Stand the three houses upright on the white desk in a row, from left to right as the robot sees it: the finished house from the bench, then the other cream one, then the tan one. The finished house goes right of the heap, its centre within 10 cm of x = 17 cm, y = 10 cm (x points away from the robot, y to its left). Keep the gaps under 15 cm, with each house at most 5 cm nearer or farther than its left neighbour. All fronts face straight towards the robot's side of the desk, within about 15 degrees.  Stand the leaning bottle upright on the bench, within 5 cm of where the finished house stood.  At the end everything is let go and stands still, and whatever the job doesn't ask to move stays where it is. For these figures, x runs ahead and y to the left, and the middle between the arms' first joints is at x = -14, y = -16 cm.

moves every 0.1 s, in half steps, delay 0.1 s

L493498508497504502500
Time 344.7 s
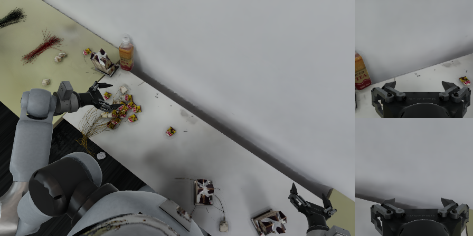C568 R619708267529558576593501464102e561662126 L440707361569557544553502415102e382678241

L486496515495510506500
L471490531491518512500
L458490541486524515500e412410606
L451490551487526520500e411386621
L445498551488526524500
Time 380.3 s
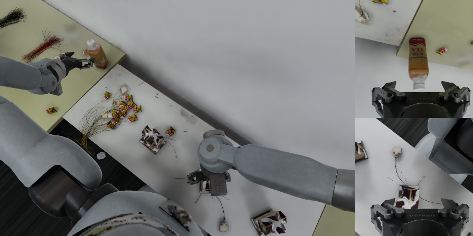C568 R527713268501598483400500496102e596593248 L397705410518559579403498524101e385578314

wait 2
R511502514500504500500
R519502528500508500500
R527504547500512500500
R531506552500514500500e514524495
R528518544500512500500e513536498
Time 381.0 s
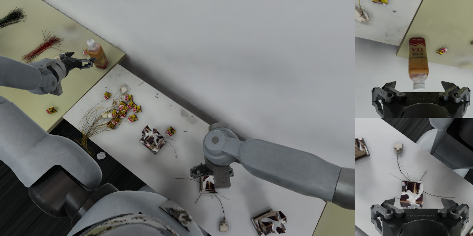C568 R531713274500599483400500501102e597594248 L397706410518559579403498524101e385578314

R517530530500510500500
R509546508
R502560493
R498564484
R499562486e506558505
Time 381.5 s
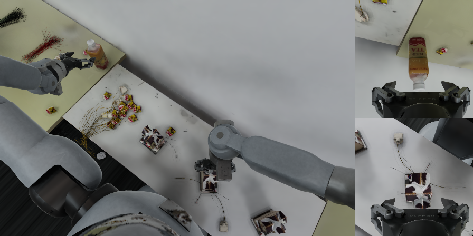C568 R534723278499599484400501506102e599603249 L397705410518559579403498524101e385578314

R499548488e505548504
R498534491
R500516497498500501460
R502508499498500501460
R501502502500500500460
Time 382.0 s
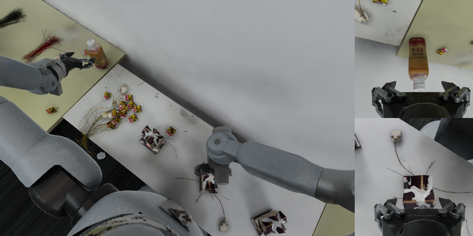C568 R534732276499598483400500506084e600612250 L397705410518559579403498524101e385578314

R502502499500500500460
R502502499500500500460
R502502499500500500460
R502502499499500498460
R502502499499500498460
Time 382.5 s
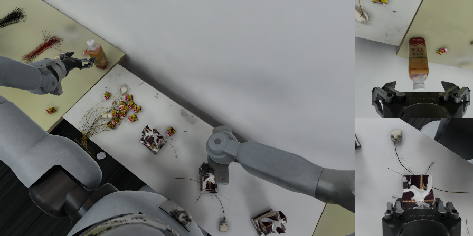C568 R534732276499598483400500506059e600611249 L397706410518559579403498524101e385578314

R502482499
R502462499
R500448503
R499444506
R499466506
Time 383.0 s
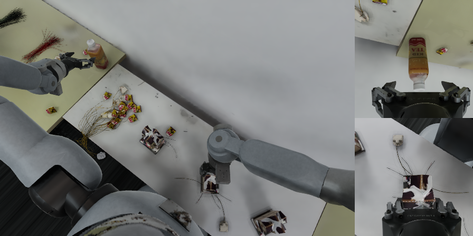C568 R534725276499598482400501506059e600607249 L397705410518559579403498524101e385578314

R499486506e507500492
R498496501e505506494
R496496501
R496496501
R496496501
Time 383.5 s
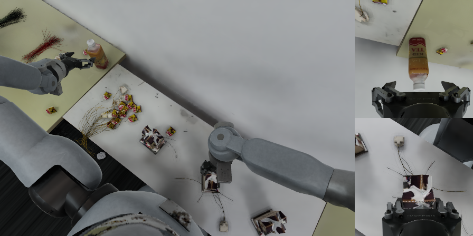C568 R535723276500598482400501506059e601606248 L397706410518559579403498524101e385578314

hold
hold
hold
hold
R500498503500508500504
R498498504500516500500
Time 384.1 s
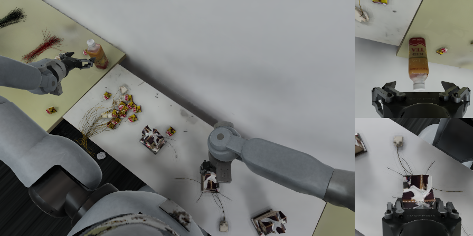C568 R534722276499598482400500507059e601606247 L397706410518559579403498524101e385578314

R497496512502528499500
R498496517502536499500
R496496518503538500500e510514490
R496496518500538500500e512516489
R491498514498538501500
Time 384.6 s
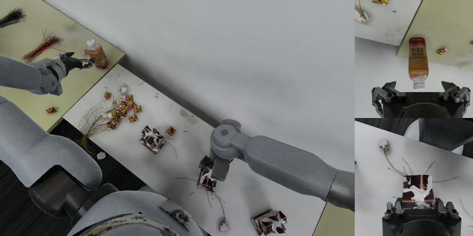C568 R532721279495599484406501534059e602606246 L397706410518559579403498524101e385578314

R490500517500538500500
R492502516500538500500
R494502515500538500500
R494502515501538502500
R491502514501538502500
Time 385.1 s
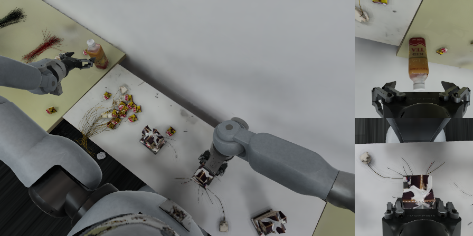C568 R530721283489598486423501564059e603609245 L397706410518559579403498524101e385578314

R490502513500538500500
R488504514500538500500
R489504516500538500500
R491504514500538500500
R490504513501538502500
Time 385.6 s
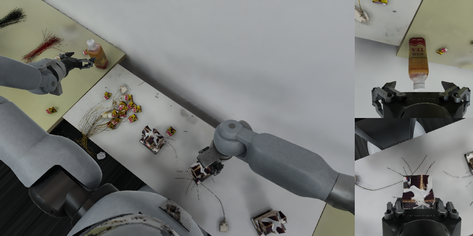C568 R527721286486599491450501587059e604612244 L397706410518559579403498524101e385578314

R488506511501538502500e502500499
R487506510498538501500e498494504
R493504510499536498500
R492504513500536500500
R487504510501538502500
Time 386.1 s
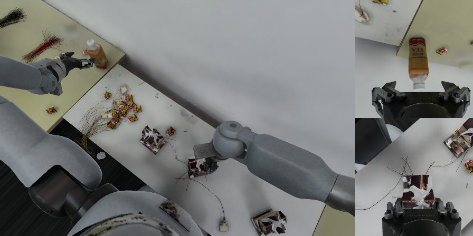C568 R525722289483599497483500599059e604612244 L397706410518559579403498524101e385578314

R489506508500538500500e476434525
R488504507500536500500e454388542
R507504512502534493500
R506506511501536494500
R498506507498536497500e457442527
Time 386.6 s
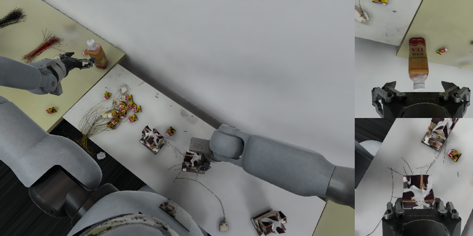C568 R521722292481598504519500598059e598600249 L397706410518559579403498524101e385578314

R499504508499534496500e461452524
R502504509500534497500
R496506505500536497500
R496520501500530500500e479492518
R499528498500518500500e475492523
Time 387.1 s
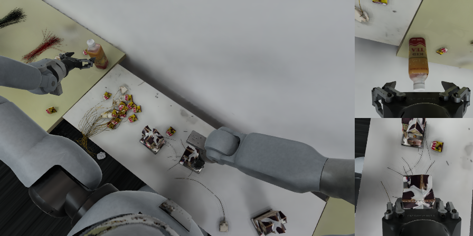C568 R519724295484598509551500586059e592592253 L397706410518559579403498524101e385578314

R507528500498514497500
R504524502500512497500
R501516502502506499500
R499514496e478486514
R500516497498502501500e475484516
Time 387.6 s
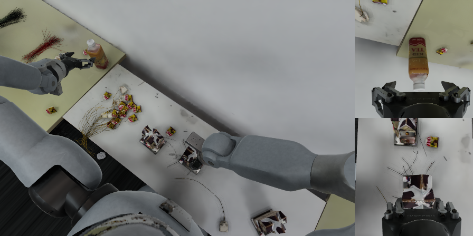C568 R518729295485598511560500580059e589593257 L397706410518559579403498524101e385578314

R507516500
R508516504
R503514500499502498500
R503510500
R503506500
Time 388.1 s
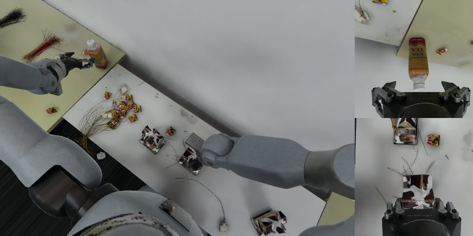C568 R519731294486598510561501579059e586592259 L397706410518559579403498524101e385578314

R503504500
R503504500
hold
hold
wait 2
R500500500502500499540
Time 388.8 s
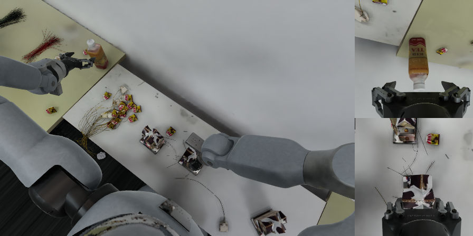C568 R519732294486598510561501579059e586592259 L397706410518559579403498524101e385578314

R500500500502500499540
R496500495498500501535
R498500497498500501516
R500500500500500500505
hold
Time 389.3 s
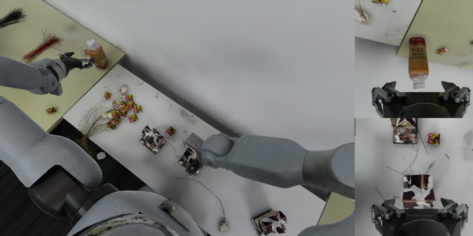C568 R519732294486599510561501579101e586592259 L397706410518559579403498524101e385578314

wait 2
R503486498
R505470496
R509440496
R511418494
R519422488503496500500
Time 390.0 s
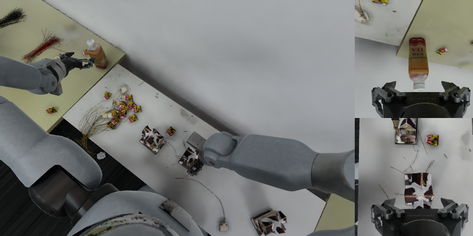C568 R520724293486599509561501579101e586586256 L397706410518559579403498524101e385578314

R525434484502494499500e488418454
R540466470499488498500e484432462
R553492463499480496500
R560508453498480494500
R555508454499480496500
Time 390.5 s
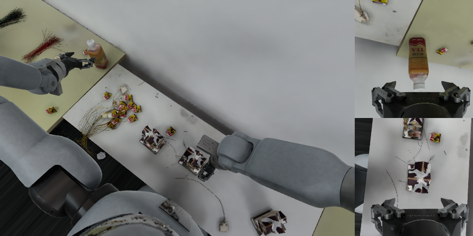C568 R529715287487599508551500586101e587572245 L397706410518559579403498524101e385578314

R556508451498480497500
R557506453498480497500e506478468
R558506454498480497500e505478466
R559504451498480497500
R559502451498480497500
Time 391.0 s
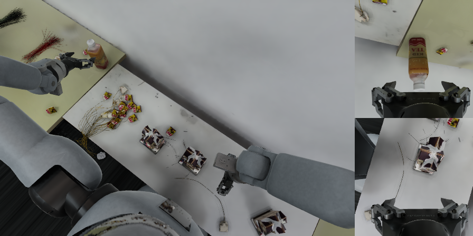C568 R543717275488599504532500595101e589568237 L397706410518559579403498524101e385578314

R557502453499478496500
R557500453499478496500e521492454
R556498451498480497500e523494451
R553498453499482496500
R555496454499480496500
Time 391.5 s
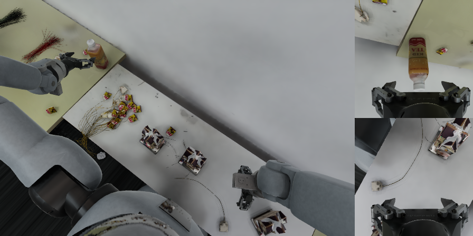C568 R557717264491600501512500599101e592565227 L397706410518559579403498524101e385578314

R556496451498478497500
R560494453499480496500
R556494451499480496500e506486448
R554492452500480497500e505488446
R553492453500480497500
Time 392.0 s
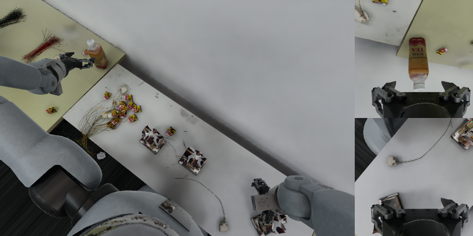C568 R572716252495600499490500600101e592560217 L397706410518559579403498524101e385578314

R555492454502480496500
R552492456502482496500
R547492460500484497500
R534492472500488497500
R529494479500492497500
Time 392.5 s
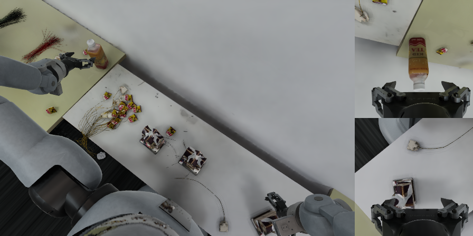C568 R584715241498600499472500596101e591557208 L397706410518559579403498524101e385578314

R524494482502492499500e502498469
R522494483502494499500e503498470
R519496486502494499500
R517496490
R512498493500498500500
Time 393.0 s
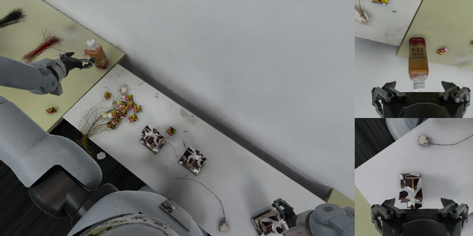C568 R590714237499600500466500594101e591555202 L397706410518559579403498524101e385578314

R512498496502496499500
R512496493502496499500
R511496492500496500500
R510498493
R509498498
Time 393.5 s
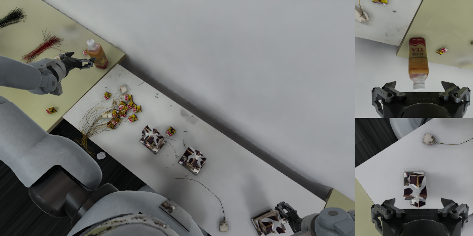C568 R592713235500600500462500593101e590555201 L397706410518559579403498524101e385578314

R504498499
hold
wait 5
R502516499
R503532498502504499500
R502552496
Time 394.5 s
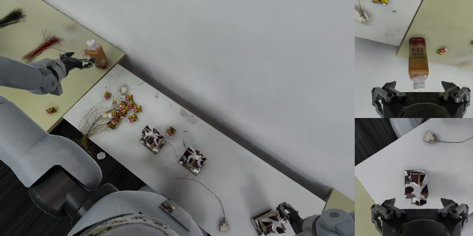C568 R593715234500600501463500593101e592556201 L397706410518559579403498524101e385578314

R499560498
R498562497
R497560500
R497548500
R497536500
